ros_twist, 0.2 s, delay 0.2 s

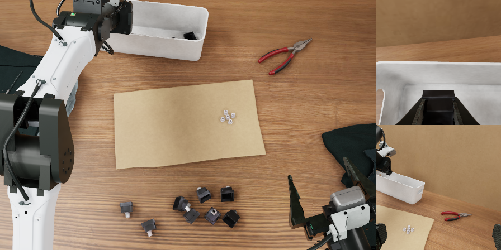R 237 -199 228, 96 28 4, 27 -95 16, 92. L 655 174 109, 72 -8 -69, -11 -99 0, 23. Camera 6 -7 910, 42 2 -91, 1 -100 -2

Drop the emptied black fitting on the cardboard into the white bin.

right_twist: {linear: {x: 0.071, y: 0.027, z: -0.002}, angular: {x: 0.01, y: 0.03, z: 0.04}}
right_gripper: {position: 0.092}
left_twist: {linear: {x: 0.000, y: 0.000, z: 0.007}, angular: {x: 0.00, y: 0.02, z: 0.00}}
left_gripper: {position: 0.044}
